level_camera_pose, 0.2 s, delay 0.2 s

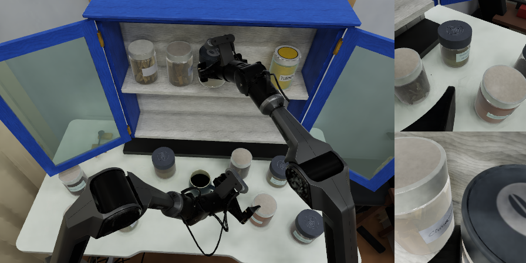R 52 518 668, -33 47 82, 93 0 38, 86. L 151 762 358, 78 48 41, 49 -3 -87, 99. Camera 965, 0 79 62, 100 0 0
R513629417467547582593500538086 L538690340578548541549497413099

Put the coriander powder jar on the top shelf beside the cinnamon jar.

R513629417467547582593500538075 L538696334578548540546498411100
